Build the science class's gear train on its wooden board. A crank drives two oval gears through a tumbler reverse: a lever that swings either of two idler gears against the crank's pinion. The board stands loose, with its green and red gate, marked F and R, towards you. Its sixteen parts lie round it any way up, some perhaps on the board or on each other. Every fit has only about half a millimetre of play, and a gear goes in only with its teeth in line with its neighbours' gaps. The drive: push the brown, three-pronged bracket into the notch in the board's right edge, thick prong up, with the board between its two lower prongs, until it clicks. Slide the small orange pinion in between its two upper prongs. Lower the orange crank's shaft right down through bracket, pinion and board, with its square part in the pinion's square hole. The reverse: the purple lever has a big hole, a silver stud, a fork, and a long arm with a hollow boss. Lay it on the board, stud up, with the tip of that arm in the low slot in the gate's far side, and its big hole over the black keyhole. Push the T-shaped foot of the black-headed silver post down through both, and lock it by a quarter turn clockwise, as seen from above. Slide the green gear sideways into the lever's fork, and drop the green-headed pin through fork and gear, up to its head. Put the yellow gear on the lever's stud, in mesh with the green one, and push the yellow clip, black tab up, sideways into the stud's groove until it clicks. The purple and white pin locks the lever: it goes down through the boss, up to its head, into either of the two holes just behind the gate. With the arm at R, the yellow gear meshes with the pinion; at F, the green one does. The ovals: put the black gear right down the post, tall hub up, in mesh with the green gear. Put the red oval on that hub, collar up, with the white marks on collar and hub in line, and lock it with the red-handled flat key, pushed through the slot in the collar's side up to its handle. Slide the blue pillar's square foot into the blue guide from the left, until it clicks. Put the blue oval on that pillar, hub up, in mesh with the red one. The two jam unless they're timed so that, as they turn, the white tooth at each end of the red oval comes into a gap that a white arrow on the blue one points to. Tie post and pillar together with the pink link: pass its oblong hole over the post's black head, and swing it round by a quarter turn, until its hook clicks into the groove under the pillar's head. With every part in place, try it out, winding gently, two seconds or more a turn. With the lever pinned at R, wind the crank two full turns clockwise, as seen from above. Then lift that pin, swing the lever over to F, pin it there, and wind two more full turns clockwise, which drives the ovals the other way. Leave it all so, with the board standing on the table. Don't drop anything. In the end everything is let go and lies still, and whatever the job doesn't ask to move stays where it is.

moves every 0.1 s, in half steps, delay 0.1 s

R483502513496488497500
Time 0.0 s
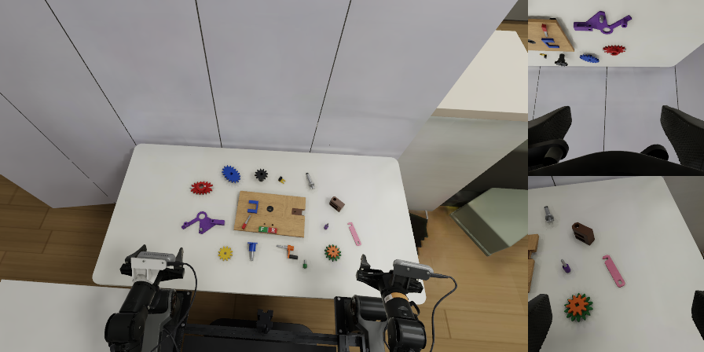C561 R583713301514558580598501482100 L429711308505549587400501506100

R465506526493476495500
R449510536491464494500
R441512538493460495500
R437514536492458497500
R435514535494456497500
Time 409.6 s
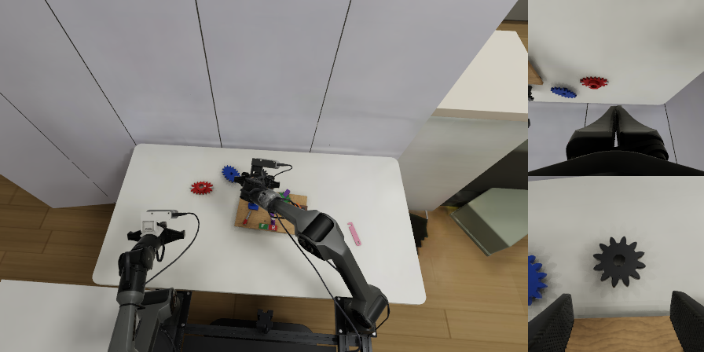C561 R495752389511577563599498486069 L420730333497574568400499496000

R501500531514494500500
R499500520510496502500
R498504514506496501500
R496510511504496501500
R496514513504496501500
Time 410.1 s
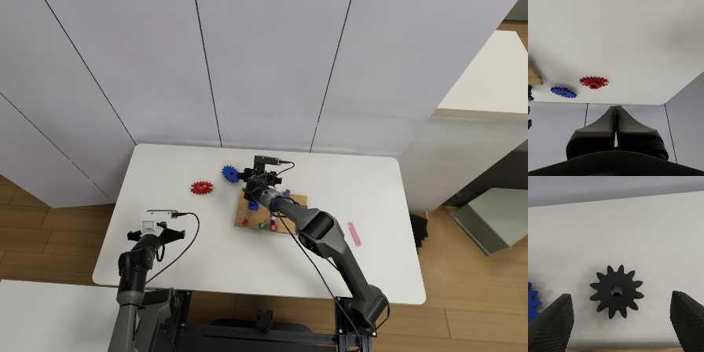C561 R497752394510572569599499486069 L420730333497574568400499496000

R496514513504496501500
R496512513504496501500
R494506509
R495500507
R493496505
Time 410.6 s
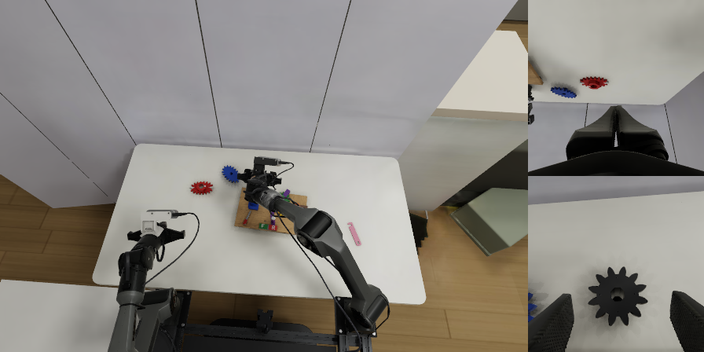C561 R497755396510571569599499487069 L420730333497574568400499496000

R493496505
R491496505
R491496505
R493494503
R495494503
R498496502
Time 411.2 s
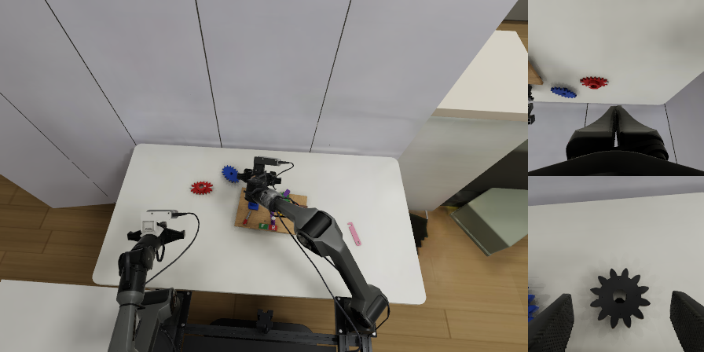C561 R496755396509571570599499488069 L420730333497574568400499496000

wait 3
R501514506
R502526511
R502534511
R504536511
R502530511
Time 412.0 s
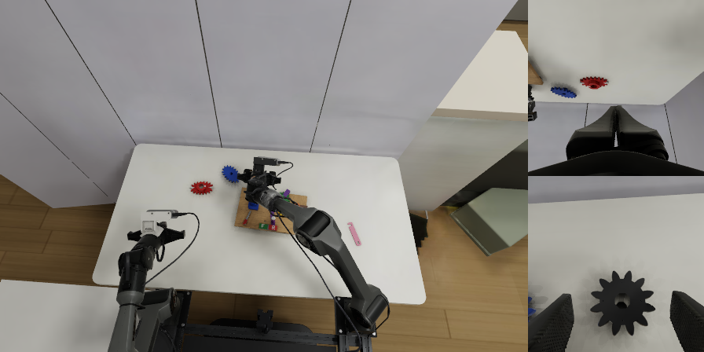C561 R496758398508571570599499490069 L420730333497574568400499496000

R500524510
R501520508
R501518506
R501516504
R501514506
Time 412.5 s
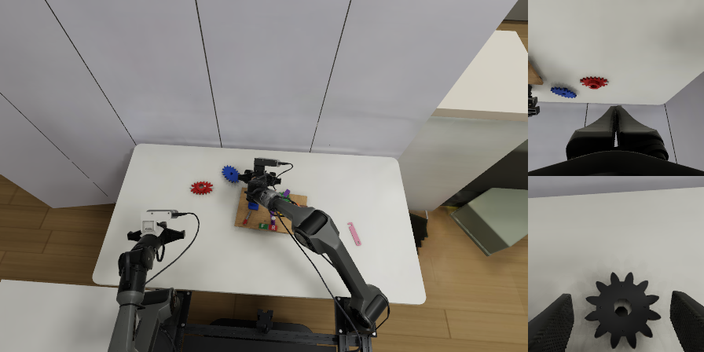C561 R497763399508571570599499490069 L420730333497574568400499496000

R499514506
R499512504
R500508500
R502506500
R502504500
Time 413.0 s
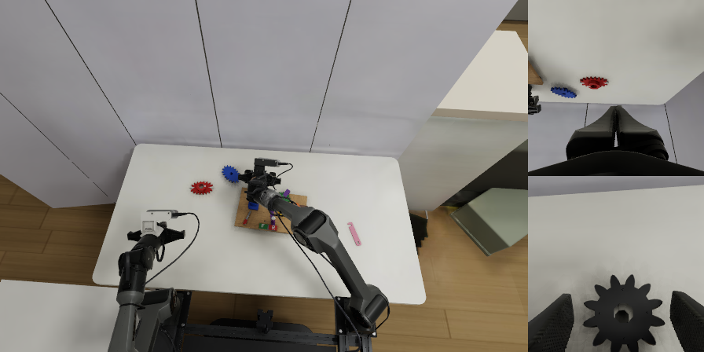C561 R497764400508571570599499489069 L420730333497574568400499496000

R500504500500500500460
R500504498500500500460
R500504498500500500460
R502504498500502502460
R502504498500502500460
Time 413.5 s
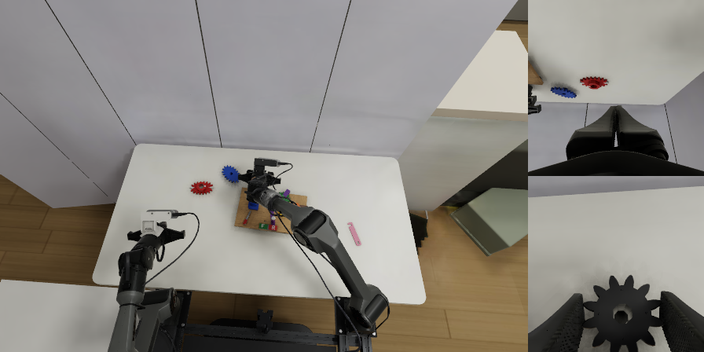C561 R496764400508570571599499490053 L420730333497574568400499496000

R502504498500500500460
R502504498
R502504498
R501504496
R501504496
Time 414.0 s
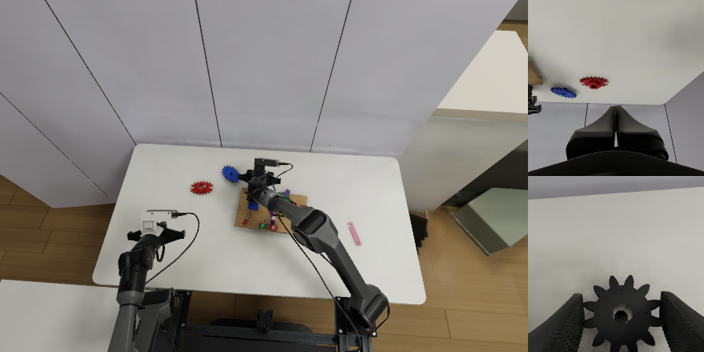C561 R496764401508570571599500489053 L420730333497574568400499496000

R502504498
R502504498
R502504498
R501504496
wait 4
R500478500 L518498501509510506540
R500454500 L538498503521522510540
R505432483493502505490 L550498505527528509532
R509410469488506510490 L552496507529528507513
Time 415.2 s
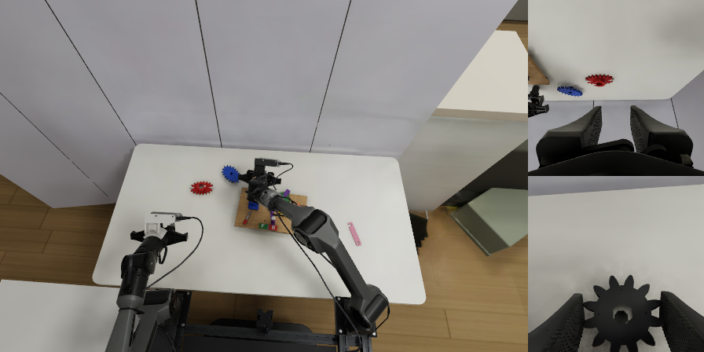C561 R497763400507572569599500490053 L424730333500570572400496504036

R509412473490506512490 L539494507522520504500
R509422459483506517490 L545494508522522502500
R510436443474508520490 L554496507524526502500
R508452453479506517490 L544498506518522501500
R509450449479506519490 L552496505519524497500
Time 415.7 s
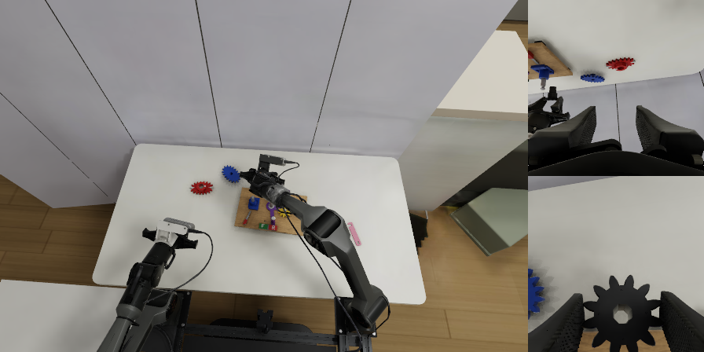C561 R498752390503581558598508484053 L434730334512557581403491521044

R512446441476506522490 L566494505519530495500
R509452457480506519490 L552496505513522494500
R506448456480504521490 L560498506511524494500
R507448448478504525490 L572500506512528492500
R506454456482502521490 L562502505510524492500
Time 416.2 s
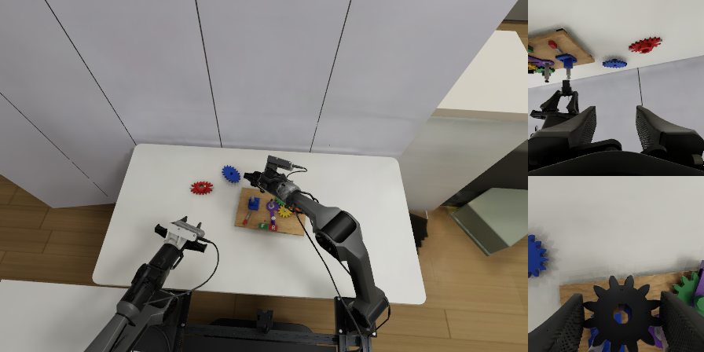C561 R501746379495590543596516477053 L445728335528547583408490537044

R506452454482502521490 L566498505510526490500
R507450450480502523490 L576498505510528488500
R506454456482502521490 L572498504510528488500
R504450452481502525490 L579496503507530485500
R503448446479502529490 L585498502501532482500
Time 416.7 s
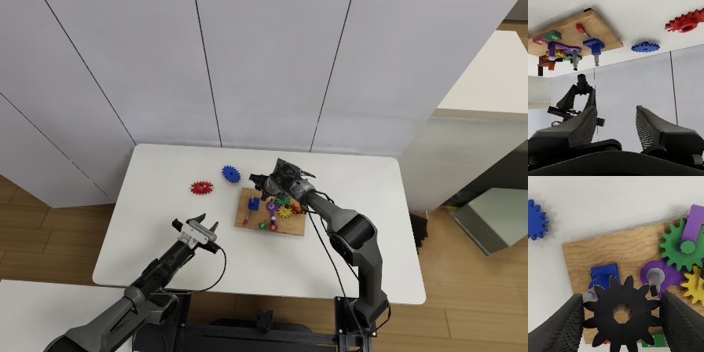C561 R503740369483594528592525470053 L459728337546538580415493552044

R504454454481502525490 L575500501499528484500
R503450450481502527490 L579492501497528479500
R504448444478502531490 L587490503496532475500
R503456458484502524490 L567490501496524479500
R500456451483502528490 L567490499494526477500
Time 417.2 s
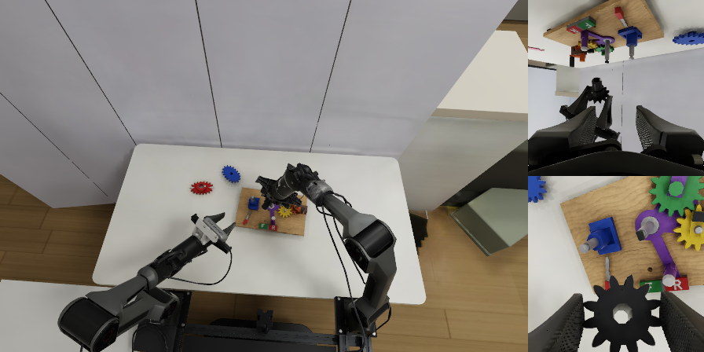C561 R505734358468594513585535461053 L474729337565534568427503568044

R499458447481502529490 L567492501490526476500
R497464457485502526490 L557494502491522480500
R490476476493500517490 L550494505493516483500
R485488491500498510490 L543498509494512487500
R484494499503498509490 L541500511494510489500
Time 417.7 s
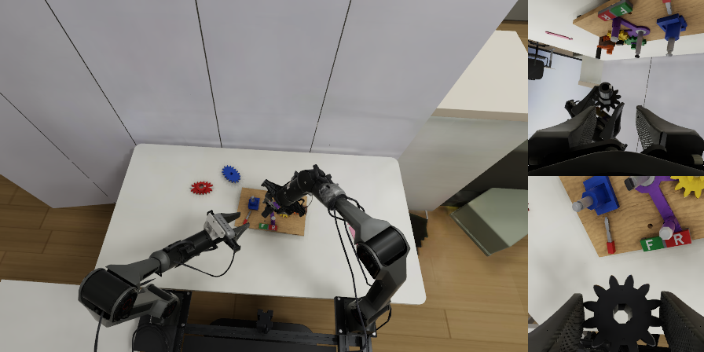C561 R505731349456590503579540453053 L485729338578528556438515577044

R483492503505498509490 L537500508494510489500
R483490507505500507490 L530500505495508491500
R486488508505500505490 L526500504497506493500
R488488508505500505490 L524500504
R490488508505500505490 L521500508
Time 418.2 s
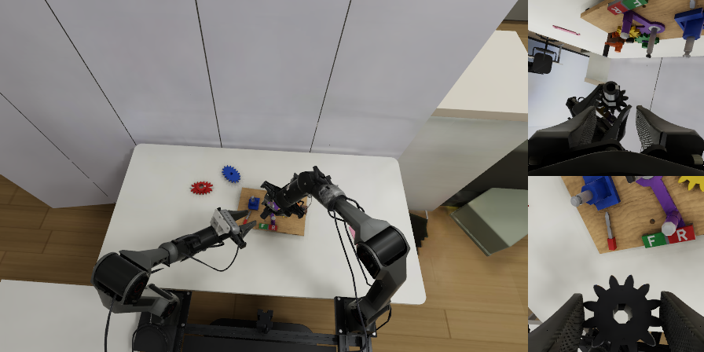C561 R505732348454589502578542453053 L491729340581526552443520580044

R490488508506500503490 L521502510
R490488508506498503490 L520502512
R492488509506498503490 L517500509
R492488509506498503490 L511498506
R493488507 L508498503
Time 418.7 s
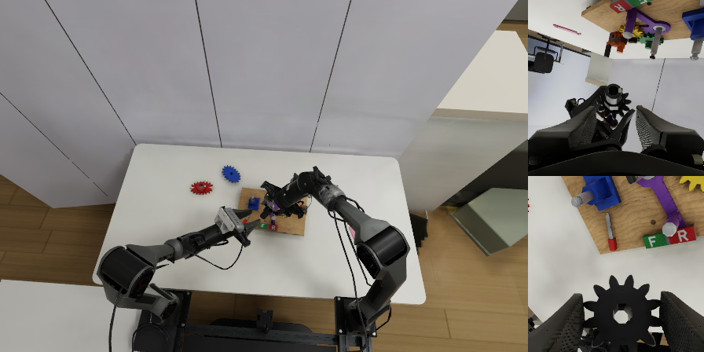C561 R504732349453588503577542453053 L494730341582526551443521580044

R493490505 L506498501
R496494501 L506498501
R496496499 L504498501
hold
hold
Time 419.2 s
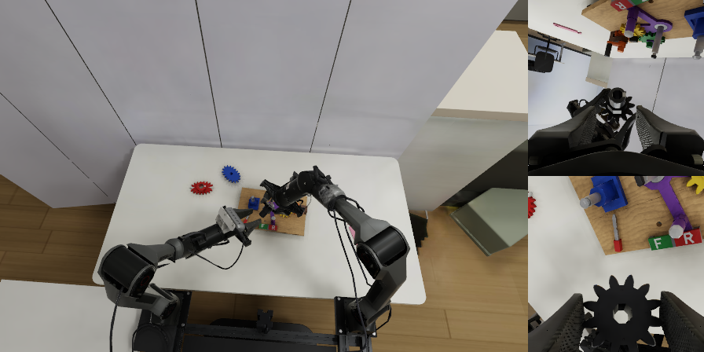C561 R504731350453588504577544454053 L494730341582526551443521580044

hold
hold
L514504511
L528506517502500498500
L531508522
L520504516
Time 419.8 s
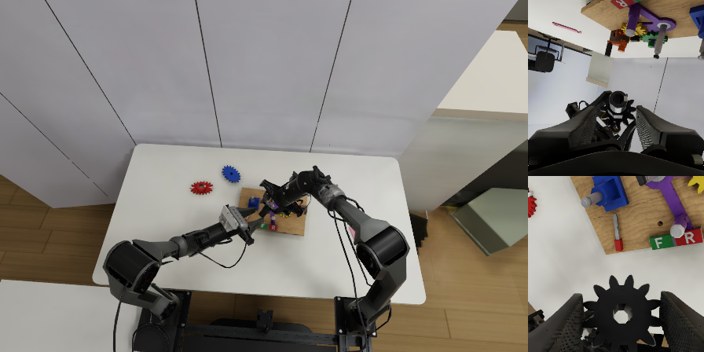C561 R503731349452588504577544454053 L497731343582525551444521580044

L516504513
L516504511
L517504509
L515504509
L513504508
